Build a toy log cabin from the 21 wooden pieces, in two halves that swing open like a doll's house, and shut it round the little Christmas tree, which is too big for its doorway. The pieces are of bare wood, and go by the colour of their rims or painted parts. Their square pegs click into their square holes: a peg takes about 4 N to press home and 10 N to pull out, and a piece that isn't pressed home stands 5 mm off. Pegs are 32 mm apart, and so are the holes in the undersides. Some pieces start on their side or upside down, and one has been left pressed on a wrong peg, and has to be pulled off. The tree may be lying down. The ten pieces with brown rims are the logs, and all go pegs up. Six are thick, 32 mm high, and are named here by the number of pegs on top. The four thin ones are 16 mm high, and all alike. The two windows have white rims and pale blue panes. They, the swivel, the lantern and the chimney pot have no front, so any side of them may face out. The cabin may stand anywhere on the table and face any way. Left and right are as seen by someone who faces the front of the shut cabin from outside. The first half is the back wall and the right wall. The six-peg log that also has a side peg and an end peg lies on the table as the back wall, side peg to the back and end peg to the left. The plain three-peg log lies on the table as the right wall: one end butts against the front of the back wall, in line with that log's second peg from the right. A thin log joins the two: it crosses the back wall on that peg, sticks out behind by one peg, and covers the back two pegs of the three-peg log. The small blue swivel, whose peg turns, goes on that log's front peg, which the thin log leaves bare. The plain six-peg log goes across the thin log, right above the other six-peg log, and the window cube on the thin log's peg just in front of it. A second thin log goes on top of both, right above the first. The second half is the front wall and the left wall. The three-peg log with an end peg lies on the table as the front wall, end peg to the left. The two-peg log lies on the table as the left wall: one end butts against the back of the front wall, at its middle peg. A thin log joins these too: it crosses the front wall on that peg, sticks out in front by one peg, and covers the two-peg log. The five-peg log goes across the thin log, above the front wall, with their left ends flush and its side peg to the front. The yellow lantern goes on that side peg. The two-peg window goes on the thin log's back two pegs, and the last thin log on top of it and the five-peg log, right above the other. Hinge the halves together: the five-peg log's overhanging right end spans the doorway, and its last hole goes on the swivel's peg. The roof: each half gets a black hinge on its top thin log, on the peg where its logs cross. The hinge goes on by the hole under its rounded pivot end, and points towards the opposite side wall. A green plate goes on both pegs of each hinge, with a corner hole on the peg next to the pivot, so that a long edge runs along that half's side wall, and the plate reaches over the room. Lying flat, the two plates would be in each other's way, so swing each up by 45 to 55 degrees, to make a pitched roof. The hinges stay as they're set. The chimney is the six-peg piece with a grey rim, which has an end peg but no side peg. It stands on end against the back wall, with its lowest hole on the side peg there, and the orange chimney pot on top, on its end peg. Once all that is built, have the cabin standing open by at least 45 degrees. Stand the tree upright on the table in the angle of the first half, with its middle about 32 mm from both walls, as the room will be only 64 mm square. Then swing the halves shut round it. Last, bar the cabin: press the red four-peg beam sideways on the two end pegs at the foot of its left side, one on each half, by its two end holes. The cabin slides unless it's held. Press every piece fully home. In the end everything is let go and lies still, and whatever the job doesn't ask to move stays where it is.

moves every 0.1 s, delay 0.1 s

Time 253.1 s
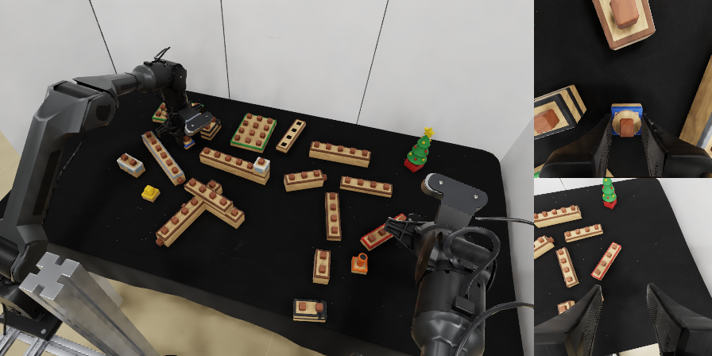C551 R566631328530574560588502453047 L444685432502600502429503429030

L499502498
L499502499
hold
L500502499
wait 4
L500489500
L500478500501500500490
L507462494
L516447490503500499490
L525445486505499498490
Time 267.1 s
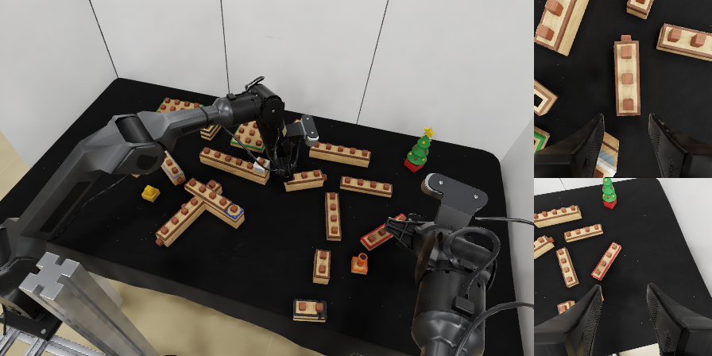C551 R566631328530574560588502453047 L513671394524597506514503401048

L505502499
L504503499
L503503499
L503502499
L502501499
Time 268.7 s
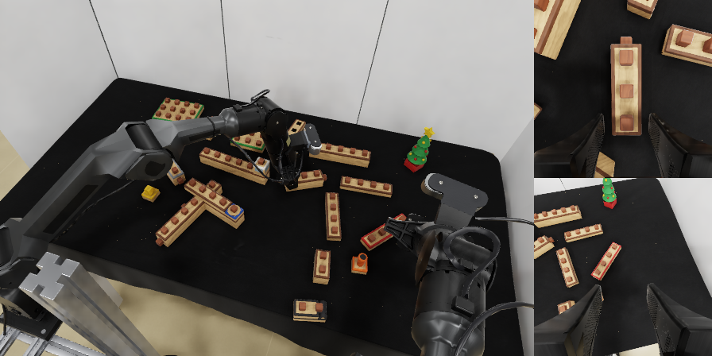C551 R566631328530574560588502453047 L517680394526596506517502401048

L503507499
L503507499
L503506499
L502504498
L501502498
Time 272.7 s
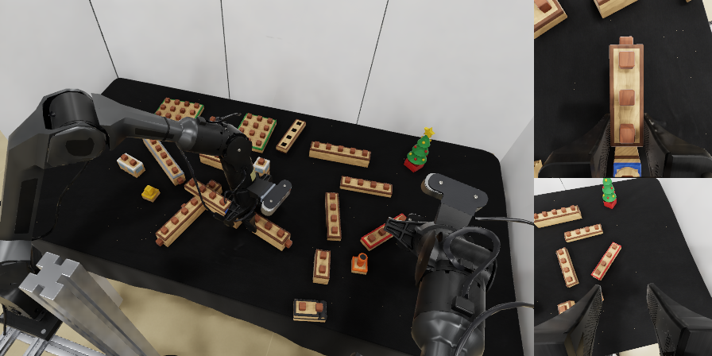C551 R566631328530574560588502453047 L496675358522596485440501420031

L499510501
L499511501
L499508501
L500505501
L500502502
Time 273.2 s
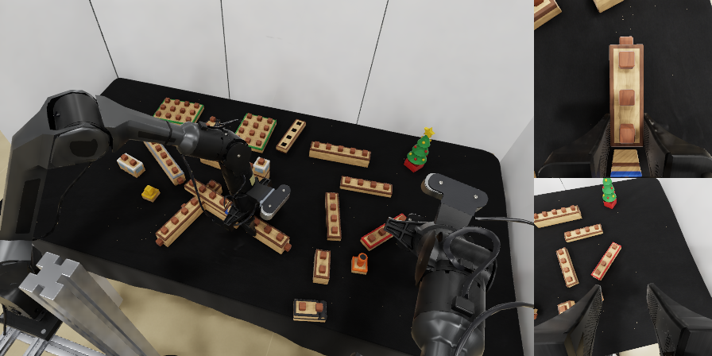C551 R566631328530574560588502453047 L496678357522596485440501420031

L500501502
L500501502
L500501502
hold
hold
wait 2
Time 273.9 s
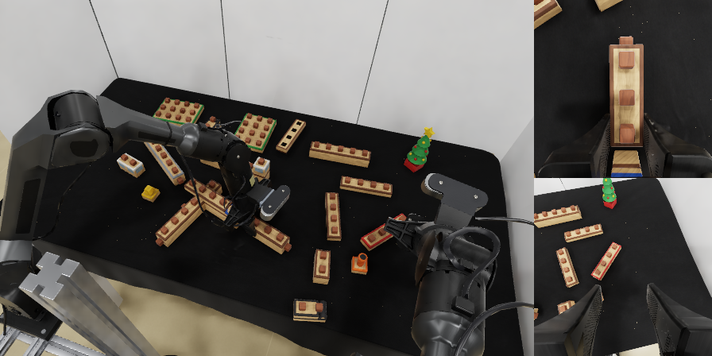C551 R566631328530574560588502453047 L496678358523596486441502419031

hold
L500503500500501500490
L500506500
L500508500500502499490
L500508500
L500508500
L500507501
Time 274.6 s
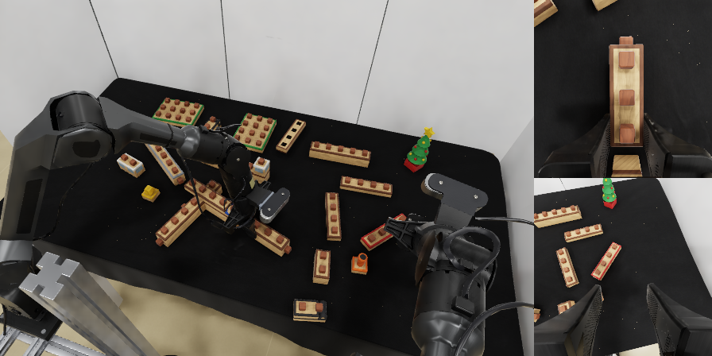C551 R566631328530574560588502453047 L496680357524596485439503421031

L499506501500500500507
L499506501
L499504501500500500514
L499503502
L499503501500500501494
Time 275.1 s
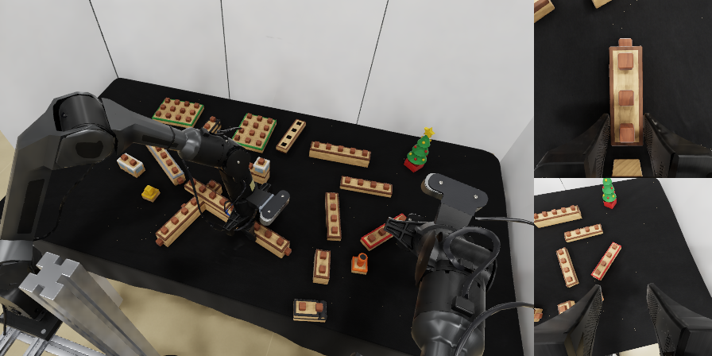C551 R566631328530574560588502453047 L496681357524596485439503421044

L498502501499500501487
L498502501499499501493
L498502502
L498502501
L498502501
L499502500500500501517
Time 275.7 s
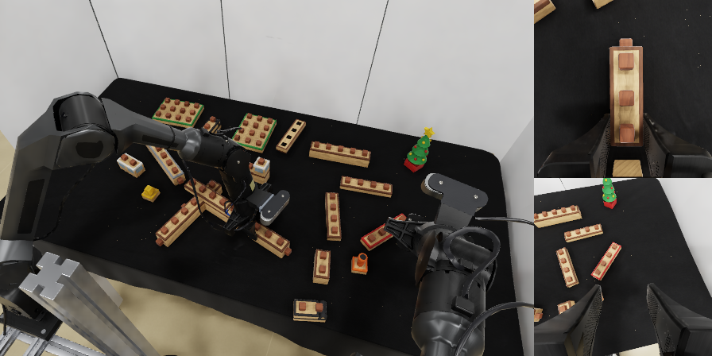C551 R566631328530574560588502453047 L496682357524596485439503420035

L499502500500500500517
L500500500500500500509
hold
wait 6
R493508507495497503500 L499488502
R485516514491494507500 L497478504
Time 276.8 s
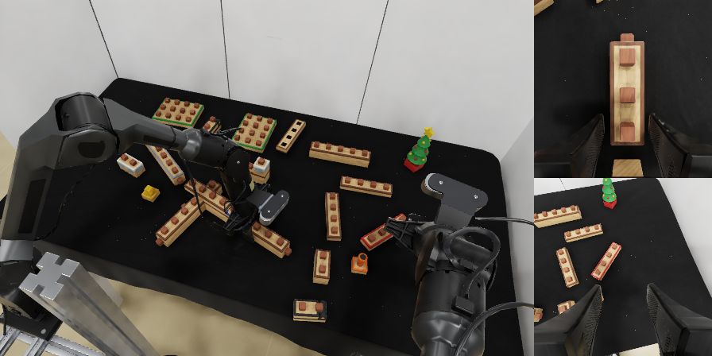C551 R566631328530574560589502454047 L496682358524596485440502420048

R479521517488493509500 L493466508500499499500
R476525516486492509500 L489459513501497499500
R478523514486493508500 L488460514501496500500
R478523512486493507500 L483464519501492500500
R476523511486493506500 L478468523502488500500
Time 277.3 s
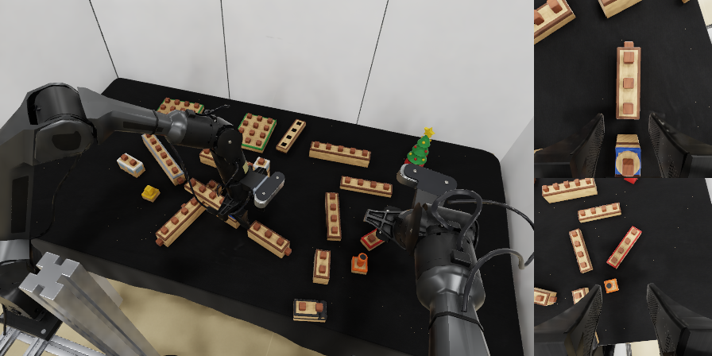C551 R557639335514586549593506463047 L493668361526596486443503418048

R476524509486494506500 L476471525502486499500
R473526508484493505500 L472475526501483499500
R470529507482492505500 L469478526501482499500
R474524505485494504500 L474483520501485500500
R474525502484494503500 L474484520501484500500
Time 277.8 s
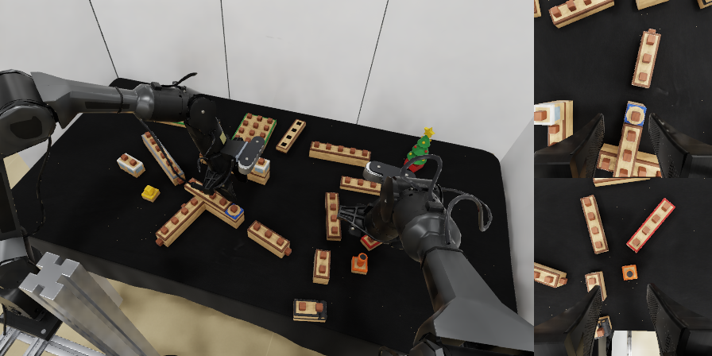C551 R546650339503595531596506472047 L483657372531595495463507407048

R471527500483493502500 L472485520502483499500
R474525499484494502500 L474487517501485499500
R474527497484494501500 L474487517501485499500
R473530495484494500500 L474487519502484498500
R473531494484494500500 L475487518503484498500
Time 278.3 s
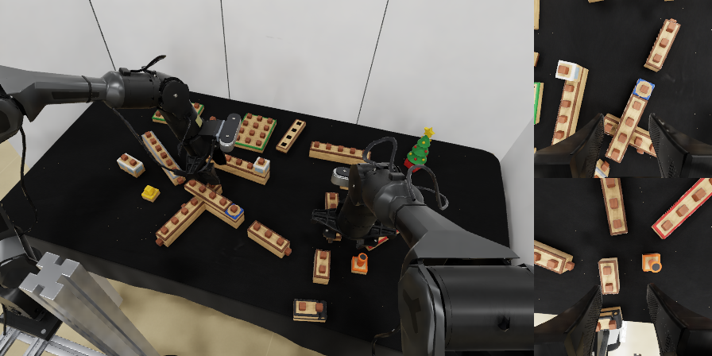C551 R533661340499599511598503482047 L472651378533595502485507401048

R480535493488496499500 L471486519503482497500
R487539494491498499500 L467484520503479497500
R493530495494499499500 L475488516503484498500
R497519496497500500500 L473487515503483497500
R499509495 L468486516504481496500
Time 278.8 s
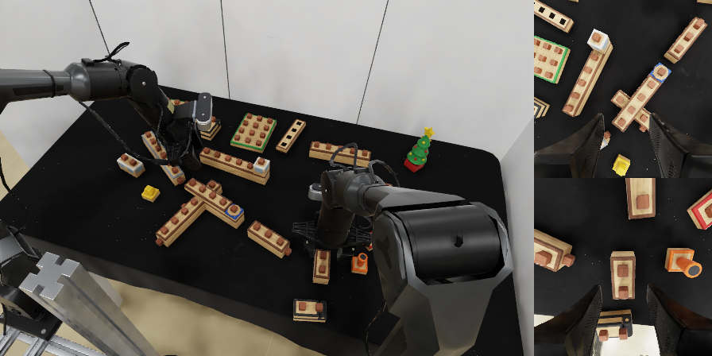C551 R529671339499600501599501484047 L462646383534593511506510401048

R500506495 L475490512503485497500
R500506494 L473489512503484497500
R500506494 L469488512503482497500
R500505495 L463486511504478496500
R499503497 L459486512505476495500
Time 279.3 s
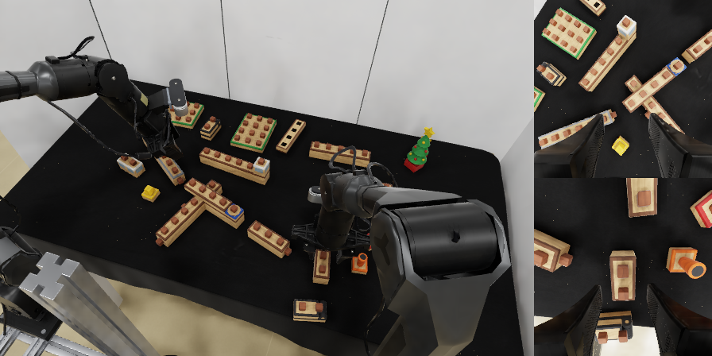C551 R529672338499600500599501484047 L448640387534591524535511407048

L459487510505476494500
L459488508505476494500
L460489506504476494500
L461489504505476494500
L461491502505476494500
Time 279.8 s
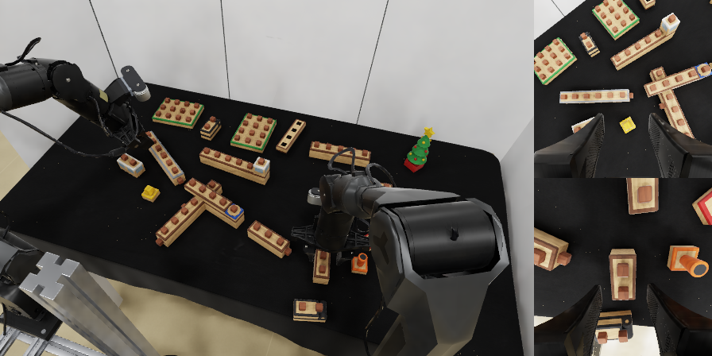C551 R529672338499600500599501484047 L433636389531588537562511422048

L461491501505476494500
L462492500506477494500
L462493498506477494500
L463494496506477494500
L465495495506477494500
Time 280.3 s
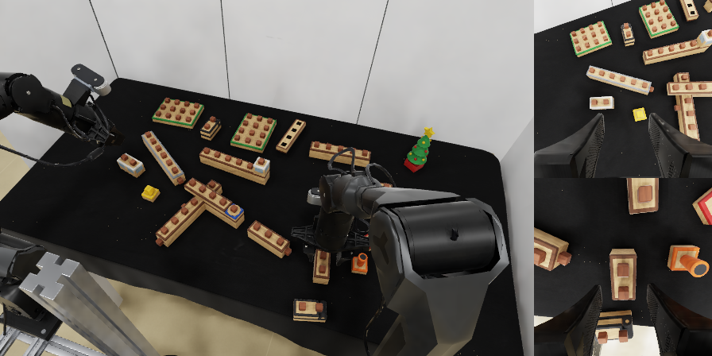C551 R529672338499600500599501484047 L418633387524583551584509447048

L476496498505484496500
L479497498505486496500
L479497497505486497500
L479497497505486496500
L484497499504490498500
